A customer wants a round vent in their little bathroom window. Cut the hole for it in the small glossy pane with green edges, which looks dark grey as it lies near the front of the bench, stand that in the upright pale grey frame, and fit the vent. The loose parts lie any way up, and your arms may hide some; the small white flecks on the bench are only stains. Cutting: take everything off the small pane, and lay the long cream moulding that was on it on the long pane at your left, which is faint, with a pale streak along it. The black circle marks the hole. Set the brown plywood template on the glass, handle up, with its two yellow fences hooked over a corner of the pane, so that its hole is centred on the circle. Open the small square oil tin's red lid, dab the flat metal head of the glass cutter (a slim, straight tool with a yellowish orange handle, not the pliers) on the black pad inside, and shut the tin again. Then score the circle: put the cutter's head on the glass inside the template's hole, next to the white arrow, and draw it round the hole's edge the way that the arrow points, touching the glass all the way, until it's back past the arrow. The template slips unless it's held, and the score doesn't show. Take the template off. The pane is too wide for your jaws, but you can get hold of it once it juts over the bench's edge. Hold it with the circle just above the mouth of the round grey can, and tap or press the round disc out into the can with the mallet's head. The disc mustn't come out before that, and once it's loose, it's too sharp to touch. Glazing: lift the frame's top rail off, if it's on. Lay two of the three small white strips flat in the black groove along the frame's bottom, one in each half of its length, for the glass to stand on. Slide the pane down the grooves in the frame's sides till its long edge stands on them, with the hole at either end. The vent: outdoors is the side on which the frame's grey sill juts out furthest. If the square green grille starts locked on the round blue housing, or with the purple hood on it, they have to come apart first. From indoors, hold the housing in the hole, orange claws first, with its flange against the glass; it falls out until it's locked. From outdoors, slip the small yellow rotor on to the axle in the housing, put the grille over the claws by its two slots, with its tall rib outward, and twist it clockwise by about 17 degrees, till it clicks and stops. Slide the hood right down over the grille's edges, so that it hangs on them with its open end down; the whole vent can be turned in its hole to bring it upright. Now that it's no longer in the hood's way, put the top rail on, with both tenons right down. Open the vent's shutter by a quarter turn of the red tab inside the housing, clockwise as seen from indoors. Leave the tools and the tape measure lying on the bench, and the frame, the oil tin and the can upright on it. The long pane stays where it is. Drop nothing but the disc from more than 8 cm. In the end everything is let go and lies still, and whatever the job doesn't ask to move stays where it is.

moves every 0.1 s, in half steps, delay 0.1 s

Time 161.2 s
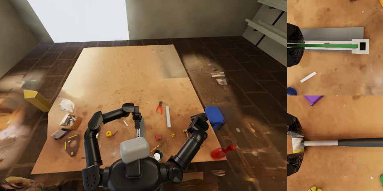C551 R624806364483599499402483493032e592689318 L480769375499600509400500490005e410689327

L503546500e497538503
L502546499
L503542500
L503544500
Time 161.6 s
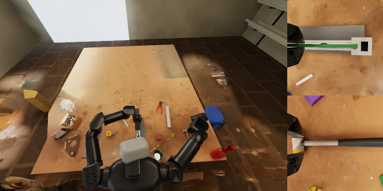C551 R624806364483599499402483493032e592689318 L480779375498600509400499490005e410695328

L504542499
L504538499e500532500
L504528499e497528500
L504518499
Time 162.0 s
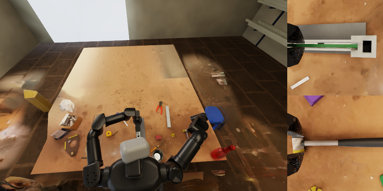C551 R624806364483599499402483493032e592689318 L480787375498600509400499490005e411700328

L503512500
L503512500
L503508500
L504504502
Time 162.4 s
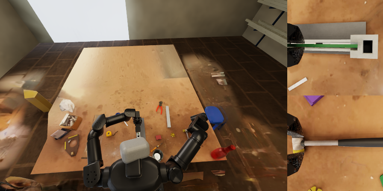C551 R624806364483599499402483493032e592689318 L480788375498600508400499490005e411702328

L504504499
L504504499
L504504499
L504504499
L504504499
L504504499
L504504499
L504504499
L504504499
L504504499
L504504499
L504504499502500499522
L504504499502500499522
L503502497499500498517
L500500500500500500506
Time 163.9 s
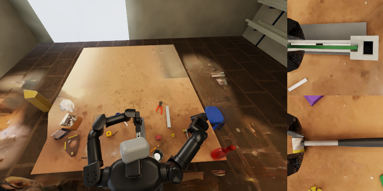C551 R624806364483599499402483493032e592689318 L480789375499600509401499490024e411702328

hold
hold
hold
hold
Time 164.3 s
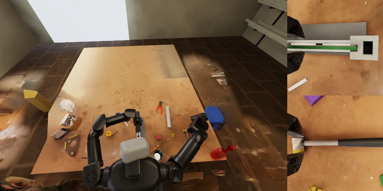C551 R624806364483599499402483493032e593689318 L481789375499600509401499490025e410701328

L502474499
L502448496
R480502498506498501500 L488412507506500498500
R462504495512496498500 L471390516512498498500
R445502493517494499500 L430418541524498501540e431480476
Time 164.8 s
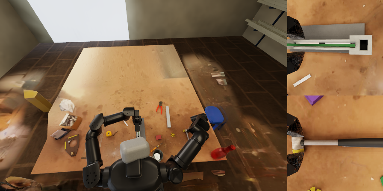C551 R621807363485599502401486491032e595685315 L477774375498599512401499489025e404697326

R442498495518494500500 L401458562532500502540e414502467
R441498494517494502500 L383484562532498502540
R444500494517494499500 L384482561532498502537
R419504489527490499500 L383488562534498503526
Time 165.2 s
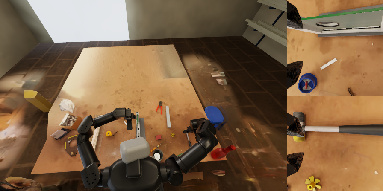C551 R610807362487598515402489486032e603678303 L456768389496593537401500489075e389696318

R392506485536488497500 L381496563534496503515
R379506477536488499500 L381512560531496503505e434534448
R386504480534486498500 L380524559531496503500e442544447
R415506481524490498500 L386542554530498502500
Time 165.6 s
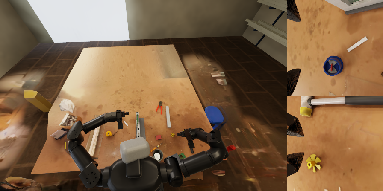C551 R590809360489591540403500475032e610678289 L431768404493580560401500488091e376700309

R436506482516494500500 L392550554531498503500
R471502493510496500500 L415588535521496504500
R488502494 L438622519511496501500
L471638503
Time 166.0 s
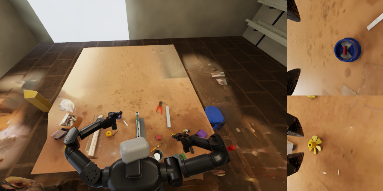C551 R582810358488588546404501472032e612680286 L415783414492567574401502488091e371709303

L489642493
L503612495e526564507
L499584493e520554502
L500538500
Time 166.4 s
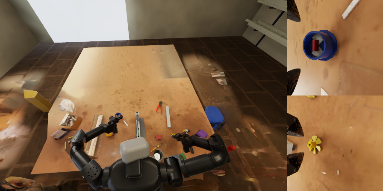C551 R582810358488588546404501472032e612680286 L413805413491568573401501487091e374719303

L501510502
L501496504
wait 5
R498516504
R496532511
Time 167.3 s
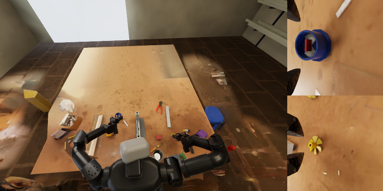C551 R582810359488588546404501471032e612682285 L413807413491568573401501487091e375721303

R496540511
R494540512
R498532510
R498524507
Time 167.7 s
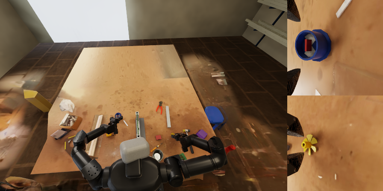C551 R581818361487588546404501471032e614692285 L413807413491568573401501487091e375721303

R498518507
R498518504
R500512503498500501475
R502506499497500500475
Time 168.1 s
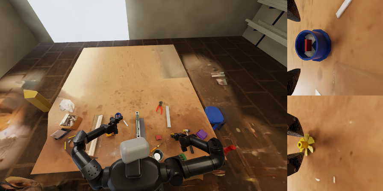C551 R580821362487588546404501472025e614696285 L413807413491568573401501487091e375721303

R502502499499500498482
R499502498500500500493
R499502498500500500493
R500502497500500500493
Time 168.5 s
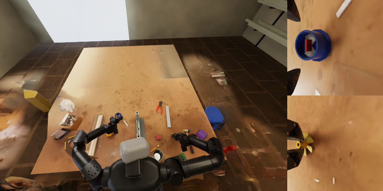C551 R581821362487588546404501472015e614696285 L413807413491568573401501487091e376722304

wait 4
L499514511500502500500
L498526523
R499480498 L495536522500504503500
R499460498 L496538521
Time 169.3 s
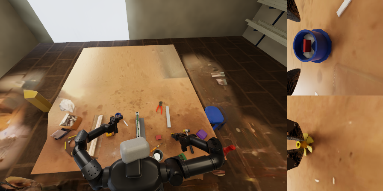C551 R581821360488589544404501472015e614694285 L413810417493567574401502489091e378723306

R496444511 L495532517
R500440513 L499524511
R501464507 L498520510
R499486506 L498520507
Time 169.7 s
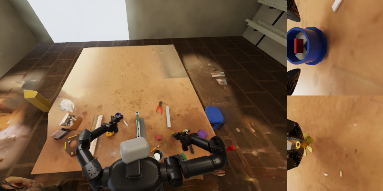C551 R580811362488588546404501472015e614688284 L413815421493567574401501489091e382725308

L497514503498502501467
R501496504 L499508498498502501467
R501496504 L499504498500500500473
R499496506 L500502497500500500489
